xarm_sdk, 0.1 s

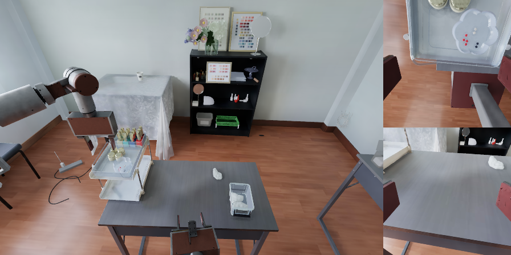R 429 6 112, 94 13 -31, 13 -99 0, 84. L 624 371 310, 1 0 -100, 5 -100 0, 84. Base. Head 0 36. Camera 54 -1 813, 82 0 -58, 0 -100 0
right.set_servo_cartesian([429.3, 5.6, 112.3, -179.4, -71.9, 6.9])
right.set_gripper_position(850)
left.set_servo_cartesian([624.0, 370.6, 309.7, 179.7, -0.4, 2.6])
left.set_gripper_position(850)
base.move(0.0, 0.0, 0.0)
head.move(0.0, 35.5)

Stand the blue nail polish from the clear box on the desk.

right.set_servo_cartesian([429.4, 5.5, 112.2, -179.6, -71.9, 7.2])
left.set_servo_cartesian([624.2, 370.3, 310.0, 179.7, -0.5, 2.6])
base.move(9.4, -3.0, 0.0)
